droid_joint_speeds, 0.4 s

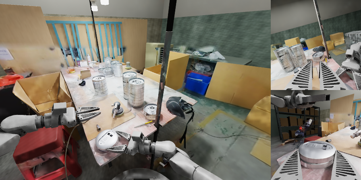R joints -61 -18 -41 -67 16 19 40, 313 174 29, 29 94 -16, 95 -30 -1, 113. L joints 81 59 -1 -83 -43 -23 -62, 369 252 219, 50 -84 -19, -85 -45 -27, 22. Base. Camera -118 26 640, 87 1 -50, 0 -100 -1

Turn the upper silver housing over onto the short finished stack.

[0.00, -0.03, 0.00, -0.11, 0.00, -0.07, -0.01, 0.39, 0.00, 0.00, 0.00, 0.00, 0.00, 0.00, 0.00, 0.82, 0.000, 0.000, 0.000]
